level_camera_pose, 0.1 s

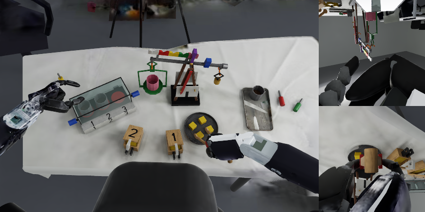R 170 812 301, -28 85 45, -87 -3 -49, 35, tips 20 -6 149, 13 53 147, 0 30 93, -13 21 91, -33 33 93. L -245 720 440, 91 12 40, -40 -4 92, 40, tips 19 6 148, 29 67 138, 28 31 78, 40 30 74, 52 32 72. Camera 895, 0 88 48, 100 0 0
R542703325472585545413497451035t500500500i500500500m500500500r500500500l500500500 L439680360591512540460496592040t500500500i500500500m500500500r500500500l500500500

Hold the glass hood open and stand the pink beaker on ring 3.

R543703326473585545413498451032 L429693354590506544456498590048i500499500
